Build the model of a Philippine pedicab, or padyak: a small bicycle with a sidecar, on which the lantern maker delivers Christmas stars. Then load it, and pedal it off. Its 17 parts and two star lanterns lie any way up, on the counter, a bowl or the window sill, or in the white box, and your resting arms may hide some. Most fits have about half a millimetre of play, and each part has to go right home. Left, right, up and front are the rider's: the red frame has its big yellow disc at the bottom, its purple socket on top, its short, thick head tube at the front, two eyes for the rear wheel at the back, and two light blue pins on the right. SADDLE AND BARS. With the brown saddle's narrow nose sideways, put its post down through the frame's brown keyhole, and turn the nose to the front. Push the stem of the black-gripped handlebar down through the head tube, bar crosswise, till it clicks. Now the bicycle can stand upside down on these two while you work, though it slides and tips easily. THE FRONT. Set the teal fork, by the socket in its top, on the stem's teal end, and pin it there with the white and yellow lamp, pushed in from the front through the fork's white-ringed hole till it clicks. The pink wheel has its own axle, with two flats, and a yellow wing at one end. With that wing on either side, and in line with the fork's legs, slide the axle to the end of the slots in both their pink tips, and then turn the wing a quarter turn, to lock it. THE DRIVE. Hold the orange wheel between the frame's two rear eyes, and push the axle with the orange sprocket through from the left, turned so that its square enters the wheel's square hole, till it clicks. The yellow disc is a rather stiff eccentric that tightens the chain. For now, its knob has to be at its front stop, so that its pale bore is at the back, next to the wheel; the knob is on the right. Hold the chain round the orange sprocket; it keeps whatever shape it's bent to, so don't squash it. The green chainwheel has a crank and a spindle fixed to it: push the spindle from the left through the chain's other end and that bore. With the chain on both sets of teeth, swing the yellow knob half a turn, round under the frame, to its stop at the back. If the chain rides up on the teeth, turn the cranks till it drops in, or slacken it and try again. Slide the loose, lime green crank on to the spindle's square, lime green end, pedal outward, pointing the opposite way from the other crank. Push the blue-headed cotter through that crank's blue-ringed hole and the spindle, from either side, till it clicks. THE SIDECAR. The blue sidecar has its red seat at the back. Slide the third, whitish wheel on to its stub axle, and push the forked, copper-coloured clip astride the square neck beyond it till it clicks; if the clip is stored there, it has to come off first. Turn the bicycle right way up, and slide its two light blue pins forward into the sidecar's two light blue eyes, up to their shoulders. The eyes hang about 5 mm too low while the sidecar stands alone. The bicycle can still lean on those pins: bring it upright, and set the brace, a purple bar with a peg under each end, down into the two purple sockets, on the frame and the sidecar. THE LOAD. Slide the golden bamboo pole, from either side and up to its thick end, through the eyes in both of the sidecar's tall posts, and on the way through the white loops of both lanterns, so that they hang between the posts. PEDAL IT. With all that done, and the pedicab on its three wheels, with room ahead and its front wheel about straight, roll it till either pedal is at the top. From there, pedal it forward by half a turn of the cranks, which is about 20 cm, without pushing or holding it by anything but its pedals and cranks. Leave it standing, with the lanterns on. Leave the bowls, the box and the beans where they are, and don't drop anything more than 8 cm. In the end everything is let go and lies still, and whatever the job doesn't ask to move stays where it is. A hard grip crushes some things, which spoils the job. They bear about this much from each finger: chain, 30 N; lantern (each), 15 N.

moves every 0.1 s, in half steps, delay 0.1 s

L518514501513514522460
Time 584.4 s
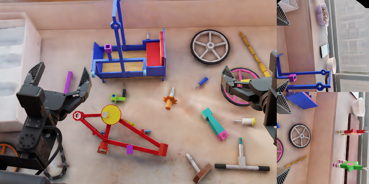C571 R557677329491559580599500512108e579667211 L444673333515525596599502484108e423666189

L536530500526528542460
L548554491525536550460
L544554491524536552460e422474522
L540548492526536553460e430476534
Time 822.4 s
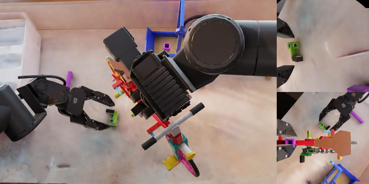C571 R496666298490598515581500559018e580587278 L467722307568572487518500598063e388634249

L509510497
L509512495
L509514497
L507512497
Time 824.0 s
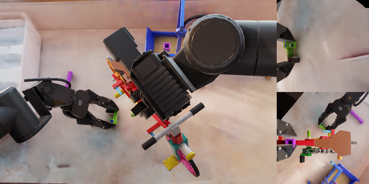C571 R496666298490598515581500559018e580587278 L469723305568572488516501599046e386633246

L507408495515474492490
L510412489526454490490
L504432462523452495490
L506442460522452499490
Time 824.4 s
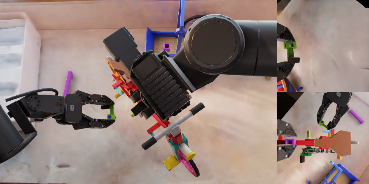C571 R496666298490598515581500559018e580587278 L469706305570569521486484598046e376623236

L510450459524454504490
L510456459523458510490
L518462462522464514490
L521466467526470518490
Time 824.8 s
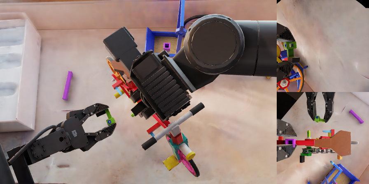C571 R496666298490598515581500559018e580587278 L468698301554566552459467585046e371617228

L534464475528478518490
L541464480528482518490
L553470500522490514490
L564478516515498506490
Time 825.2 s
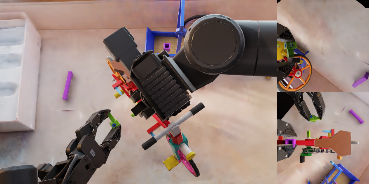C571 R496666298490598515581500559018e580587278 L473691298533560573452444567046e377628233

L536486518510498503490e541552520
L513494506e516522502
hold
L504498501
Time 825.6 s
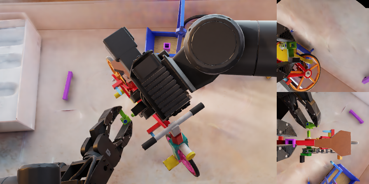C571 R496666298490598515581500559018e580587278 L479689300530556577453439563046e385638238

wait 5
L504500503
L508498503
L506498503
hold
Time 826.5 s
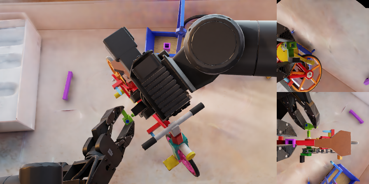C571 R496666298490598515581500559018e580587278 L480689300531556577453439564046e386639238

hold
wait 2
L497502504
L499502504
L503500505
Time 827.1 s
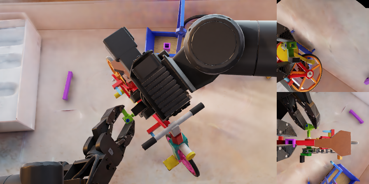C571 R496666298490598515581500559018e580587278 L480689300531556577453439563046e386639239

L507500505
L509500507
L509500507
L509500509
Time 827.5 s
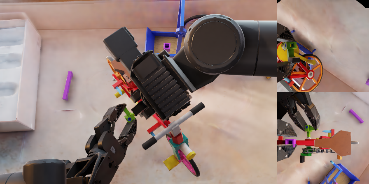C571 R497667299490598515581499558018e580587278 L482689301531556577453439564046e388640240

R496500497 L510500512
L509500509
L509500509
L509500509e508498515
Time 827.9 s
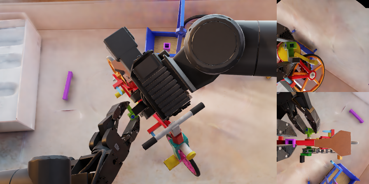C571 R496667298490598515581499558018e580587278 L484689303531556577453439564046e389642241

L507500507e504496515
L503500505
hold
hold
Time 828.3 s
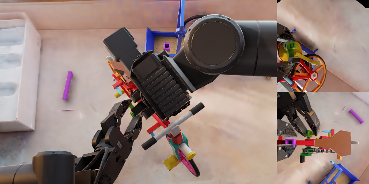C571 R496667298490598515581499558018e580587278 L485689304531556577453439564046e391642243

hold
L500500502498500500520
L500500502498500500520
L500500502500500500517
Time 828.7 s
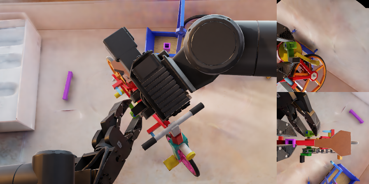C571 R496667298490598515581500559018e580587278 L485689304531557577453439564052e391642244

L500500498500500500508
hold
hold
hold
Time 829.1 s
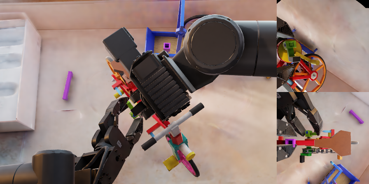C571 R496666298490598515581500559018e580587278 L485689304531557577453439564065e390642243

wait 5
L494490485
L488480472
L483476465
L483474465
R517478505502494502490 L485474465
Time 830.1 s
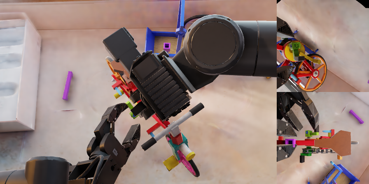C571 R496666298490598515581500559018e581586278 L483685298531557577453439564065e389641241

R535456507505486507490 L485474467e480478497
R541442512509486509490 L487476468492500497500e475468502
R539442510507486509490 L488476470487502494500
R537442508507486509490 L508492499461502480466
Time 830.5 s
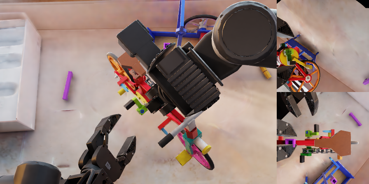C571 R504658299483597516574502567018e589583273 L480680289533561573452445568065e385636241

R539440510509486507490e544468466 L527514520432502467466
R539440510509486507490e542470464 L522510556430492465474
R541442510507486507490 L522514554429490465490
R541442512507486509490 L527518549429488461500
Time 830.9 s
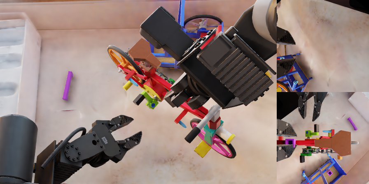C571 R511648300477596518567502574018e597579268 L487684290550578537446495584033e382630244

R539440512506486511490 L529520547429484461500
R539440512509488509490 L530524543427480461500
R539442510507488509490 L532524543427478459500
R539442510507486509490 L530530539427474459500
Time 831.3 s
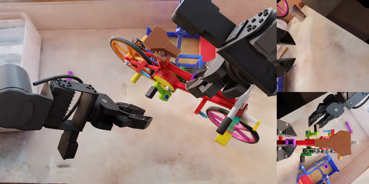C571 R520637302470593519558502581018e604579262 L495688297572569501447555565031e389633250

R537442512506488511490e527494470 L531532537429470461500
R535442509506488511490e527496470 L531534535429466463500
R539438508509486509490 L533534533429464463500
R537438510508486511490 L533538533430460465500
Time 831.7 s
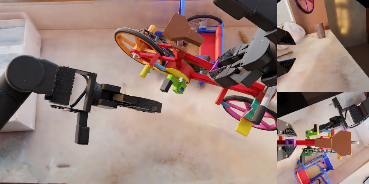C571 R528627303462591519549502587018e610578256 L503692304591540490462591515031e400642255

R540438506509486509490 L534540531432456469500
R540436506509486507490e532490450 L532542531431452473500
R540436506509484507490 L532542529431450475500
R521460505507490505490 L534544527432448480500
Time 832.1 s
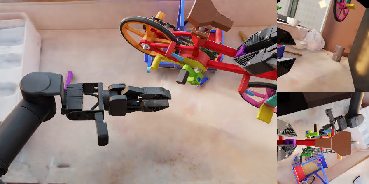C571 R537616305455588518540502592018e615577248 L510697312598515508490590459031e410652251

R506486501e510488477 L537544524432448483500
R498496498e505482483 L540534518435450490500
R502496502 L540530518438450495500
R501496504 L538520518444454497500
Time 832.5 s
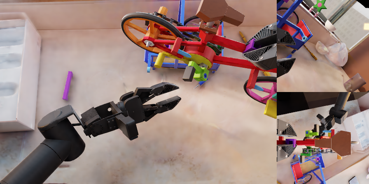C571 R539613305454587519537500593018e617575243 L518707321588520543526555421031e414663234

R498496502 L538520516445460502500
R498496502 L537516520446462506500
Re502484484 L537514522448464508500
Re503480482 L540516526445468514500
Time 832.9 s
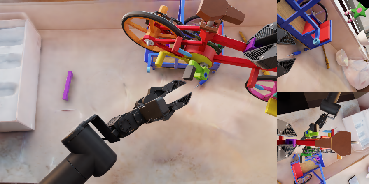C571 R538612305453586518537500593018e617575243 L524712324574542553546526415031e422667228

R504498503 L541516535440468519500
L544516541457478514500
L546526543472488510500e576468582
L516530525485494508500e530476553
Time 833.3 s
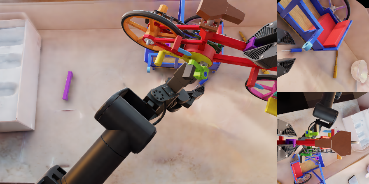C571 R538612305453586519537500593018e618573241 L534718329558568545560501420031e442667238

Re502490488 L502502514
Re502490490 L496504501
L496506499
L496506499
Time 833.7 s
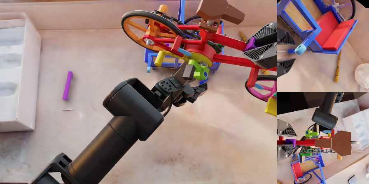C571 R538612305453586519537500593018e618571240 L535719331557570543561499421031e446664244

L496506501
L496504501
hold
hold
